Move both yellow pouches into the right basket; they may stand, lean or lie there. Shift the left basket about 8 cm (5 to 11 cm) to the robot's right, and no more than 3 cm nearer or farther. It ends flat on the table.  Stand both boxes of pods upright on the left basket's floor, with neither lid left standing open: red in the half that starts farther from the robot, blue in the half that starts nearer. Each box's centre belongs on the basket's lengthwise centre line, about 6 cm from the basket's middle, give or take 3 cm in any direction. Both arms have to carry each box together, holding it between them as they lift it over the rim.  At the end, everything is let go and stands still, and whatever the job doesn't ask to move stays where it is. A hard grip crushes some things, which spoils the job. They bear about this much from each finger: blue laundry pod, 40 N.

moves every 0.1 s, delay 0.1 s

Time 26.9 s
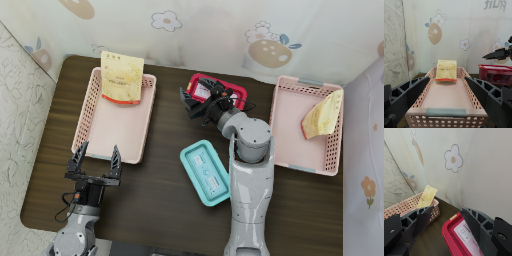C575 R494702339437532570577521560063e533696216 L438704292515505599599500485078e393670162

R443506534495492501500
R449505532495494501500
R456504529495494501500
R472501521497496500500
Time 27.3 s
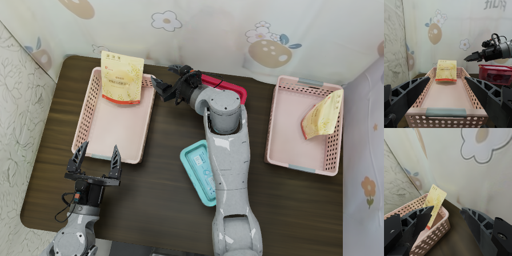C575 R473708350429537560570528565063e528688232 L438704292515505599599500485078e393670162

R482497514499497500500
R493496508
R498495504
R500494502
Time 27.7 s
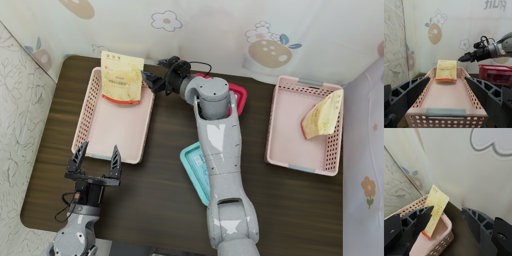C575 R469708353428538558569529566063e525683239 L438704292515505599599500485078e393670162

R500495502
R500495502
R500495502
R500496502
R500497501
hold
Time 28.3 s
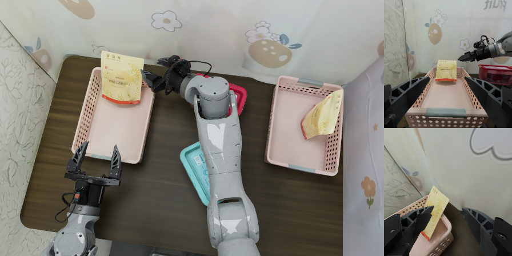C575 R469707354428538558569529567063e525683239 L438704292515505599599500485078e393670162

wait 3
R495502501
R490504502
R480508504
R471510506
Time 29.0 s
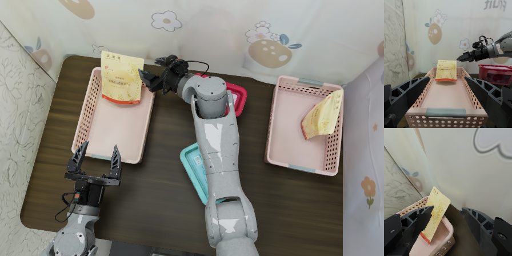C575 R465709355428537559569529566063e523682240 L438704292515505599599500485078e393670162

R470509504
R474507504
R482505504
R486503502
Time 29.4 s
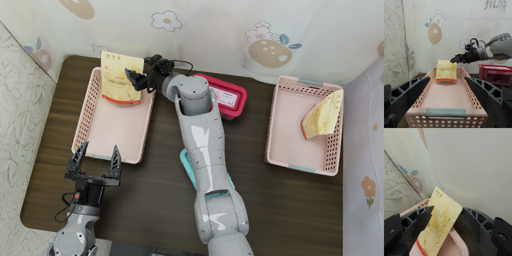C575 R454711357428537558569529567063e518678243 L438704292515505599599500485078e393670162

R493500499500499500480
R496498495501498501480
R498496490502494502482e513504499
R498497484503491503491e517504500
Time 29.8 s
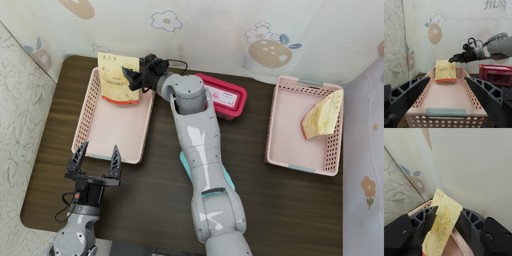C575 R451709355424533555564531570040e518678243 L438704292515505599599500485078e393670162

R500499482504488502488
R497496479504487504492
R498498480504488504488
R498499481504488504491
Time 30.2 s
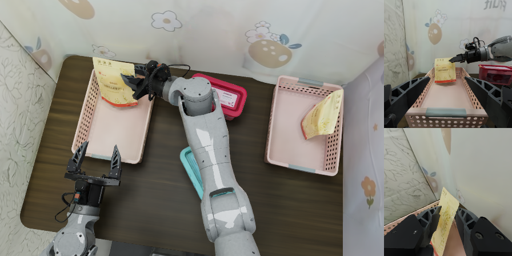C575 R449707345412524540546529584023e523678244 L438704292515505599599500485078e393670162

R499502485503491503476
R500502490502494502480
R500503494501497500493
R501503498
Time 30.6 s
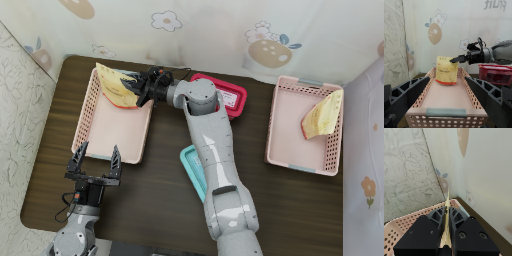C575 R448706341408520534538527588004e524678244 L438704292515505599599500485078e393670162

R502495498501501499500
R503488497502502499500
R504467495507503499498
R505451493510504498498
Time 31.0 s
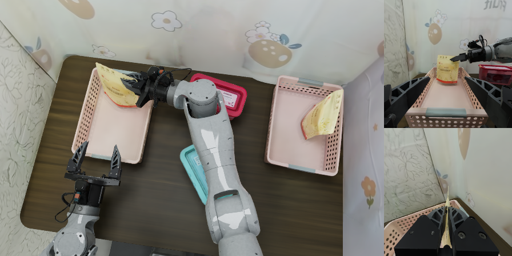C575 R450700340409520537541523588003e526682241 L438704292515505599599500485078e393670162

R505443491512505498498
R505444490512505499498
R503460492508503499498
R502475496505502499498
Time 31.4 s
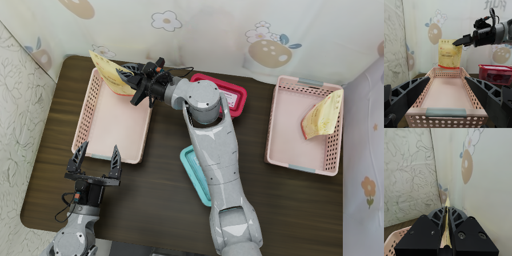C575 R452678337413516546548509587003e528686235 L438704292515505599599500485078e393670162

R502490499
R501497499
hold
hold
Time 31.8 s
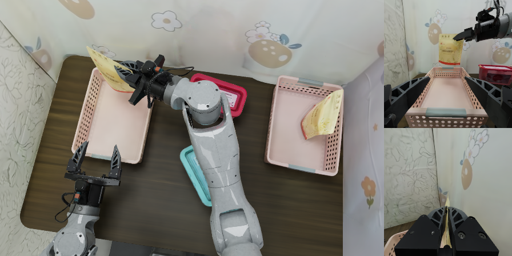C575 R452676337413516547548508587003e528687234 L438704292515505599599500485078e393670162

hold
R507500499500502500498
R514500497500503500498
R531499493501508500498
R544498490501511500498
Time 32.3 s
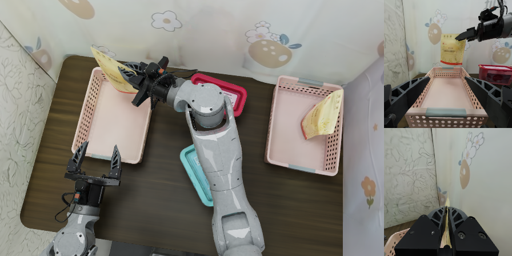C575 R458676336416516552553507584003e531690229 L438704292515505599599500485078e393670162

R558499486501514500498
R567499484501517500498
R571499482501518500498
R570499481501518500498
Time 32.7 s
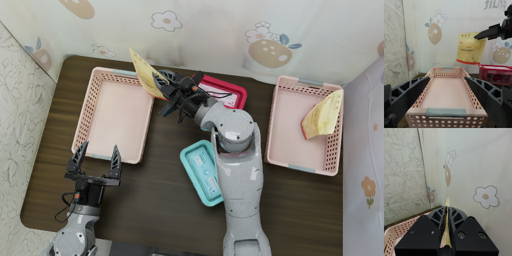C575 R484675330430515570571506570003e536697215 L438704292515505599599500485078e393670162

R570500481501518500498
R570500481501518500498
R571501481500517500498
R570502481500517500498
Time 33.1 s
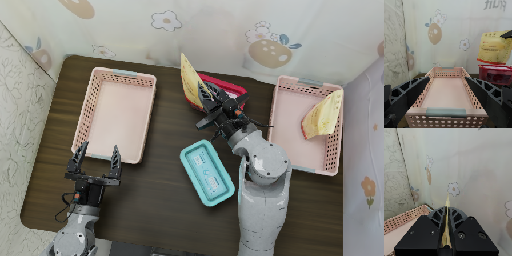C575 R513674323450514585587505550003e539700199 L438704292515505599599500485078e393670162

R571502482500517499498
R570502481500516499498
R572502481500516499498
R572503481500517499498
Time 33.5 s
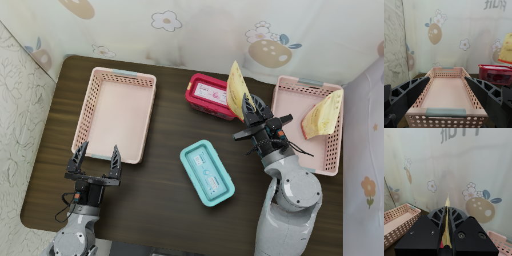C575 R546675314475515596597504525003e540701187 L438704292515505599599500485078e393670162

R571503482501517499498e495500486
R570503481501516499498
R562514484500515499498
R554524486499515499498
